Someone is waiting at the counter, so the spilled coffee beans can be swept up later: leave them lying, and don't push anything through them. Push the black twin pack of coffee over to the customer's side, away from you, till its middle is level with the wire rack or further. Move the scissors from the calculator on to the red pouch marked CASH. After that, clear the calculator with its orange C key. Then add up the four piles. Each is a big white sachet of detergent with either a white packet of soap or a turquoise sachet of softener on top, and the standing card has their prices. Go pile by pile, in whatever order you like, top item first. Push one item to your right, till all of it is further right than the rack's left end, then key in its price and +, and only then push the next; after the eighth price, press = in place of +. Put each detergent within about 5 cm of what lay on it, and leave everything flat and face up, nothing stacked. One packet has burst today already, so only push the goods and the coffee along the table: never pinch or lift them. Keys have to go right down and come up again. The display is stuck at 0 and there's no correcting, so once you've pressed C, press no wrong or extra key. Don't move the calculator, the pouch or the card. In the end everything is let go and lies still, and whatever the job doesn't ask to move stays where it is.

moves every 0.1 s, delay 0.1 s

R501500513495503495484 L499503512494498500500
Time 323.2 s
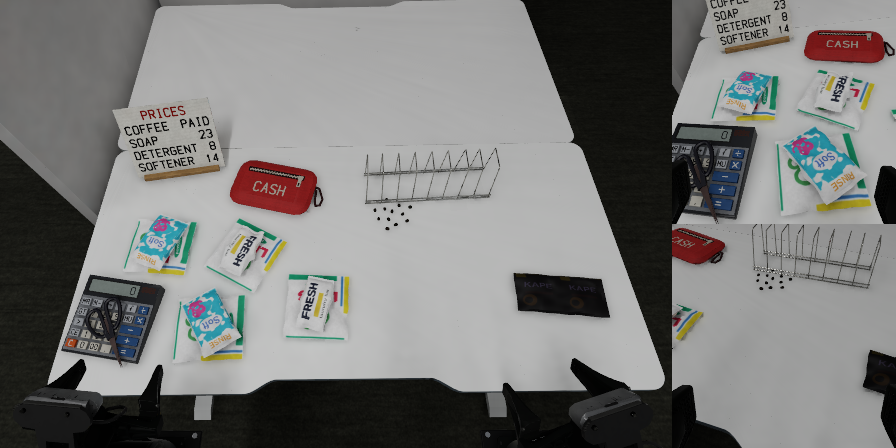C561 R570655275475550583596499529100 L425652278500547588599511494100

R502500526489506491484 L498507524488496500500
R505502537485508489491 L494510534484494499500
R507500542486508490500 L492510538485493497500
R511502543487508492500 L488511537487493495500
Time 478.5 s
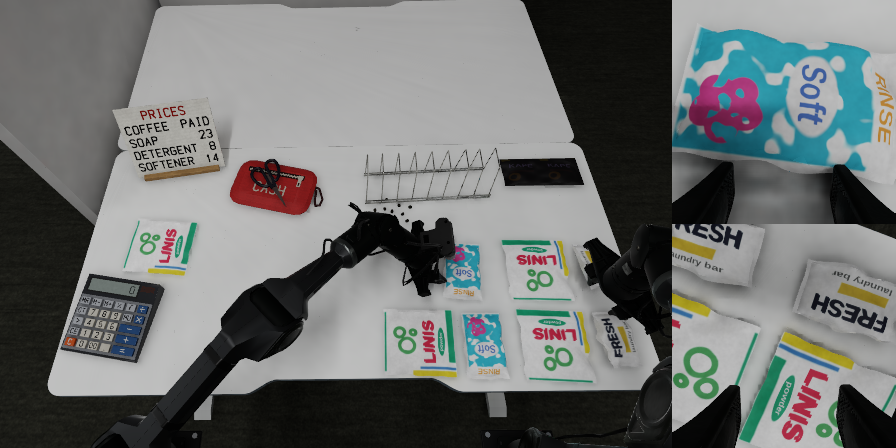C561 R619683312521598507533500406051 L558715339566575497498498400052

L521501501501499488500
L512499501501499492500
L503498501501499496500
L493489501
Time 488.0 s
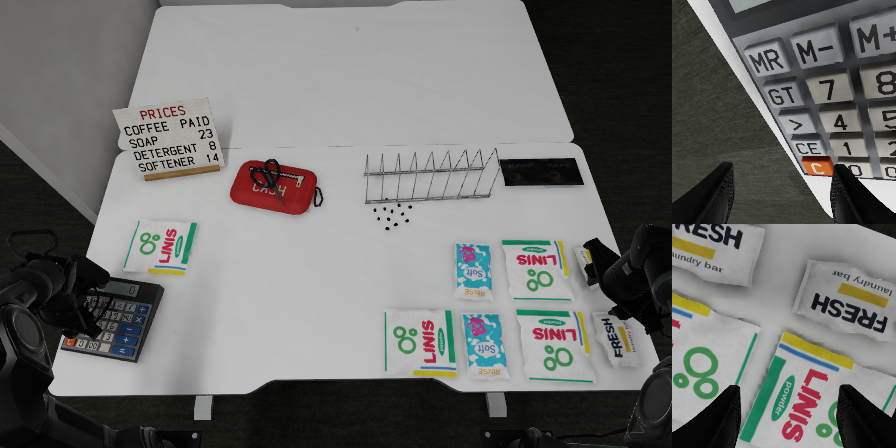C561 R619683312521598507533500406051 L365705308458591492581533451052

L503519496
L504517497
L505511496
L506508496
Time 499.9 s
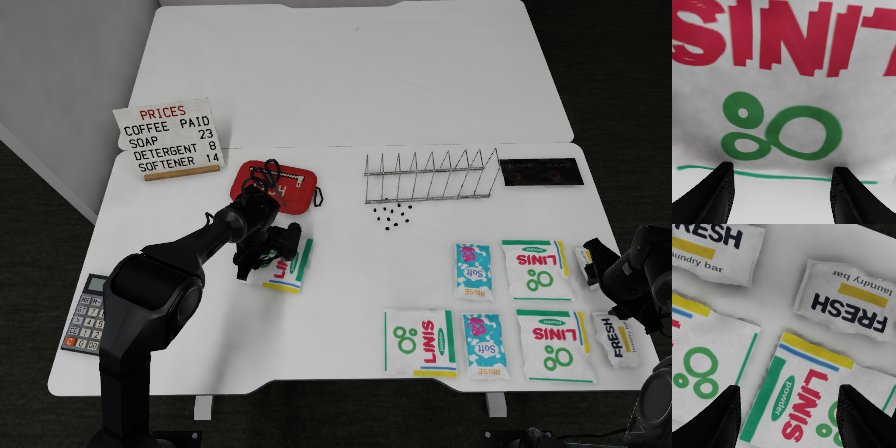C561 R619683312521598507533500406051 L453713347476597506483502402052

L546508490497496493500
L547508490497495493500
L546508490497494493500
L547509490497494493500
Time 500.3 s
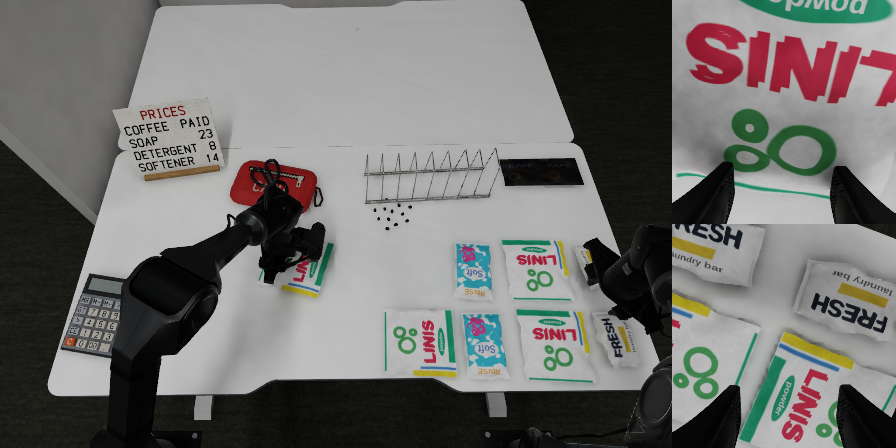C561 R619683312521598507533500406051 L468713345483598505487503401052

L547509490497494493500
L547509490497495493500
L547510490497495493500
L547510491497495493500
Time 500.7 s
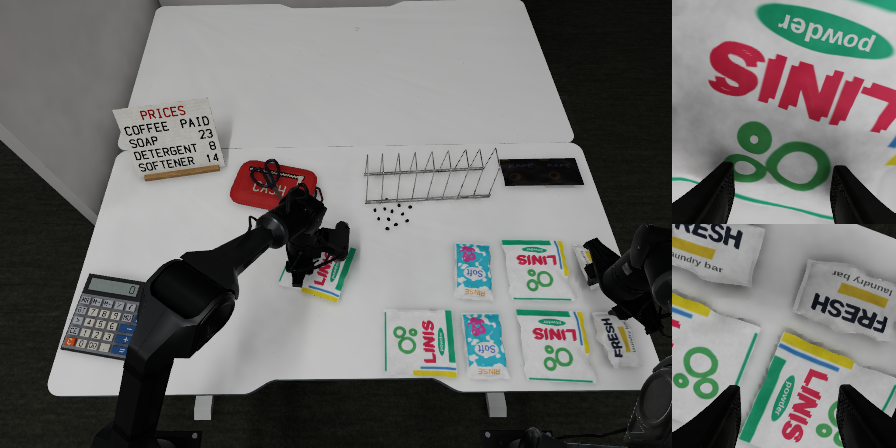C561 R619683312521598507533500406051 L482713343491600504492503400052

L547510492497496493500
L547510492498496493500
L547510493498497493500
L547510494498497492500
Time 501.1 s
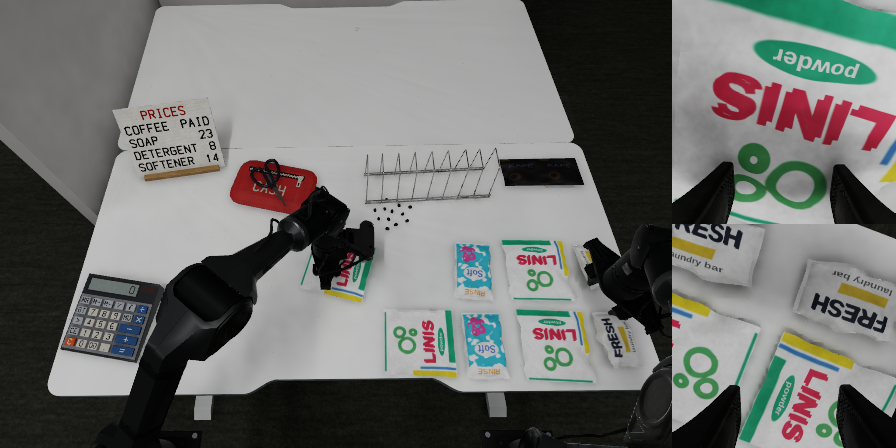C561 R619683312521598507533500406051 L497713341500600503496503400052

L547510494497498492500
L545511495497498491500
L543511495497499490500
L536511495498499490500
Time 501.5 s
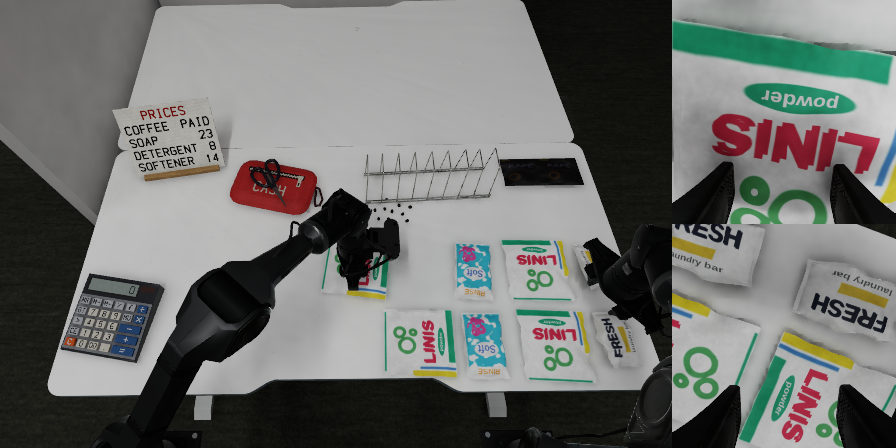C561 R619683312521598507533500406051 L512712341510599503498503400052

L529512495498500491500
L523512496498500492500
L520512498499500493500
L510510499499500495500
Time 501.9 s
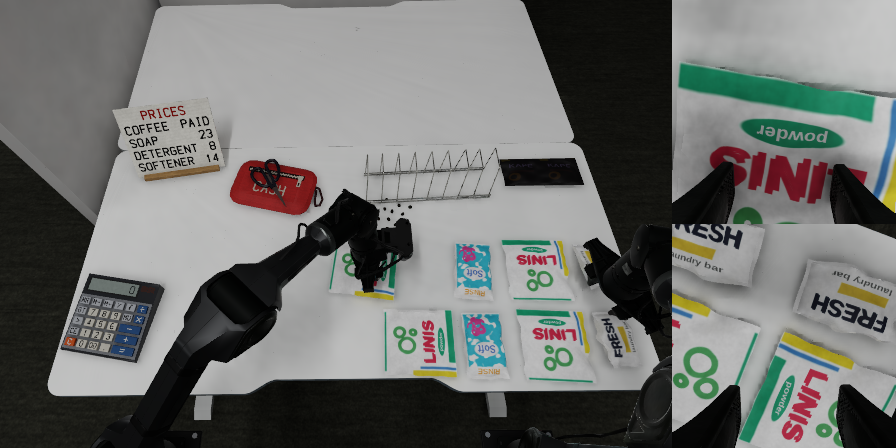C561 R619683312521598507533500406051 L520712339519598501499501400052

L502508499
L492497499
L485486499
L482475500
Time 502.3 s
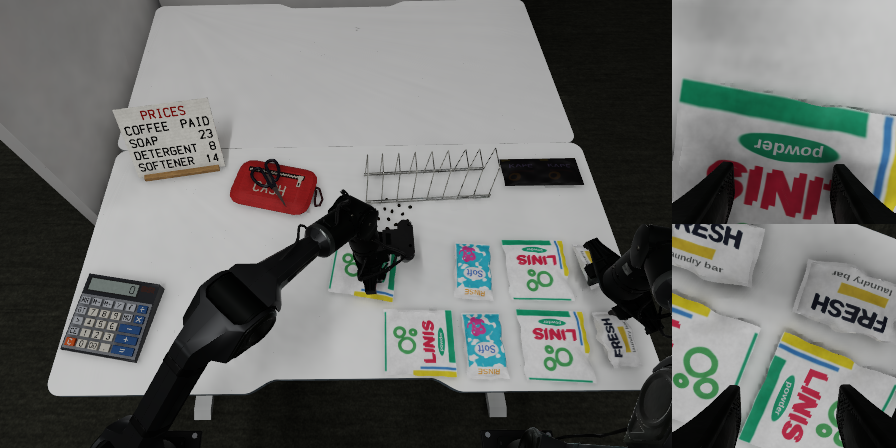C561 R619683312521598507533500406051 L520712338522598500498500400052

L482465502
L489473502
L494486501
L498497500
